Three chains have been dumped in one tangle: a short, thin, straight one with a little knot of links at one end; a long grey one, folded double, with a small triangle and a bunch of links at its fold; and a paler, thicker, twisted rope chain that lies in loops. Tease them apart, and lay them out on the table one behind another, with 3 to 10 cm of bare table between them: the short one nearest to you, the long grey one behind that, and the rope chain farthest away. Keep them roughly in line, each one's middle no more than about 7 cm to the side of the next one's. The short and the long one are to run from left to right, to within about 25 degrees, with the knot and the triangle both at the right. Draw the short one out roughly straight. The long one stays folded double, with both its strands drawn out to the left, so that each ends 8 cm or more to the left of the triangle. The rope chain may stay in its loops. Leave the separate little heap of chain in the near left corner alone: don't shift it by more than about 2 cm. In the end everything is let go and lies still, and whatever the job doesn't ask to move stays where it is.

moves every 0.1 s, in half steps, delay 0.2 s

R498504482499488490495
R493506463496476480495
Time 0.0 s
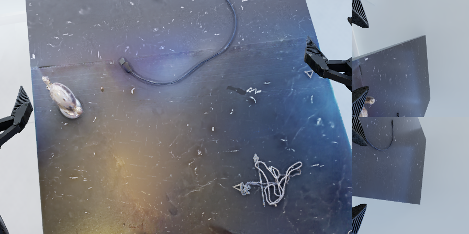C572 R574694363458529586589498545094e593684223 L414696335512529595599500488095e448687200

R498508456495472473490e586476486
R498510456495470471492e588470488
R500514454495470471489
R496512455497472474492
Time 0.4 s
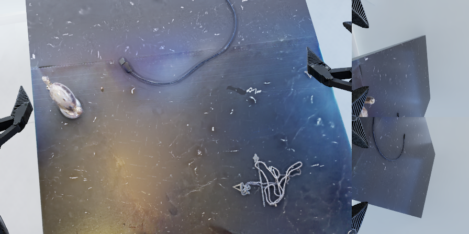C572 R573695355447540575577485562085e604680222 L414696335512529595599500488095e448687200

R496512455497472474490
R496510453495470473493
R496510455495470471490
R496510457497470472493
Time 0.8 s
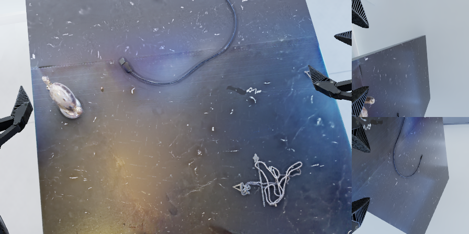C572 R572697346441551563561476576076e614675221 L414696335512529595599500488095e448687200

R496510455497470474490
R498510454495472473492
R496510455495472473489
R494510457497470474492
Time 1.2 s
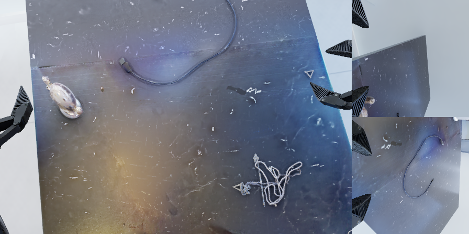C572 R571699337440564548538470587066e624668222 L414696335512529595599500488095e448687200

R496510457497470474490
R498510460495470473493
R497508464495470473490
R497504466497470474492
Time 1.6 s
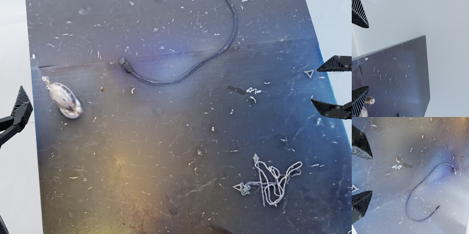C572 R570701327445578531509469595054e631659226 L414696335512529595599500488095e448687200

R497504468498470476490
R497506468496470476493
R497508470497472474490
R497504472499470474492
